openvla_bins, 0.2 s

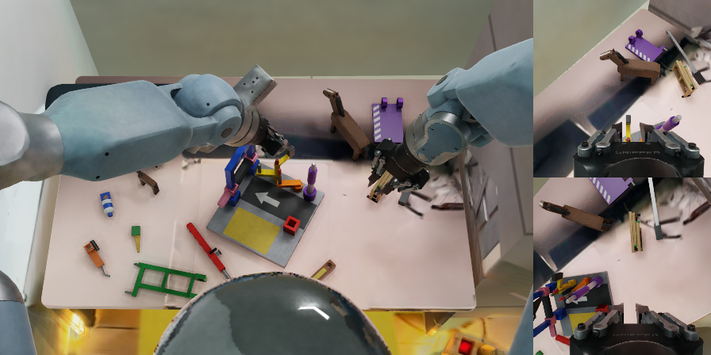R 182 17 1135, -26 36 90, 75 66 -5, 17. L 27 -64 1203, 37 10 92, 65 68 -34, 25. Camera 1215, 0 -43 -90

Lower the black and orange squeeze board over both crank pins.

128 128 128 128 128 128 44 120 116 110 132 130 150 66
